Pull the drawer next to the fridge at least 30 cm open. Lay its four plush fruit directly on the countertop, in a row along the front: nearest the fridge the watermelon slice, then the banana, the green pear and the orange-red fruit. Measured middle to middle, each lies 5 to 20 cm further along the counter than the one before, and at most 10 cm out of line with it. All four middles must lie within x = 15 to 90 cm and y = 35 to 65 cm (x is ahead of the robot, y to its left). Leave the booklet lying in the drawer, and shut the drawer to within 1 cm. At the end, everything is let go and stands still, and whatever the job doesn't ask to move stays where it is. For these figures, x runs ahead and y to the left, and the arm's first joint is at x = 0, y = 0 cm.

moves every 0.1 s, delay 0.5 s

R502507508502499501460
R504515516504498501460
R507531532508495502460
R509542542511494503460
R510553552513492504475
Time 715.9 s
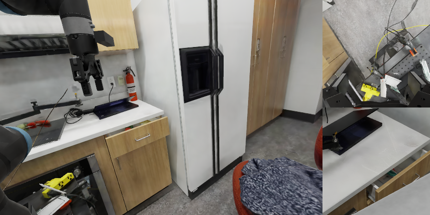C519 R442519355496600498505498400085

R511555555514492505483
R511557556514492505500
R511556556514492505500
R510557556514492504500
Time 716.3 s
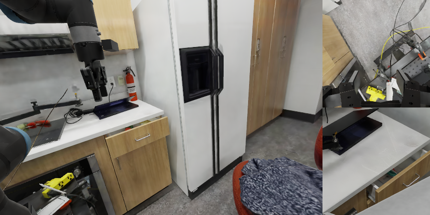C519 R445525362495600505509505401049

R510557556514492504500
R509557555514492505500
R508557554514492505500
R506558554514492505500
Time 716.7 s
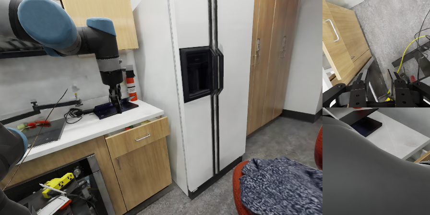C519 R450544382489597522518523404028

R506559554514492504500
R503560552514492504500
R502561551514492504500
R497560546513492504500
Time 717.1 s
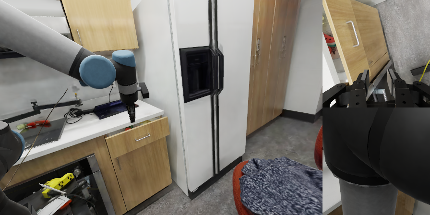C519 R454564403482591538525541412028

R494559543513492504500
R491547530510494503500
R491536520507496503500
R493517508503498501500
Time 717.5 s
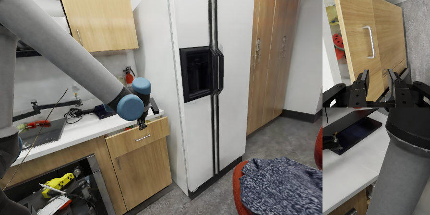C519 R457585422474582551531558424028

R496508503
R498501500
R498502499
R498502499
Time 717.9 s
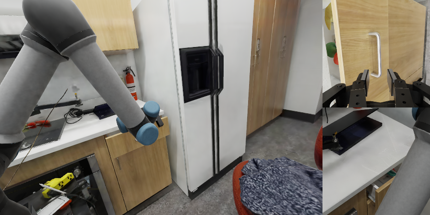C519 R456603436466572561535569437028

R498502499
R498501499
R499501499
hold
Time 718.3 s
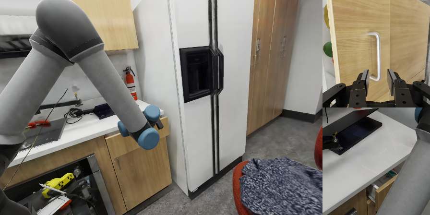C519 R455606438465571562535571439028

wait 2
R499508506
R499515512
R497526522
R495532527
R493530525
R493523519500501501500
R496511510500501501489
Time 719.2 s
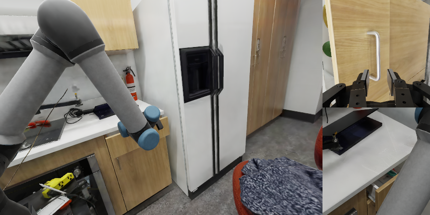C519 R455608439465571561535571439028

R499505505500500500489
R500500501500500500490
hold
R501499501
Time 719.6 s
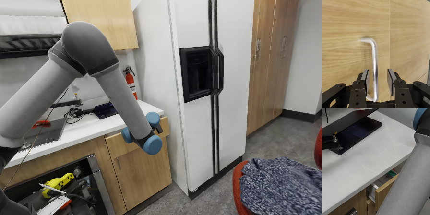C519 R453618447465571561535571439028

R501499501
R501498501
hold
hold
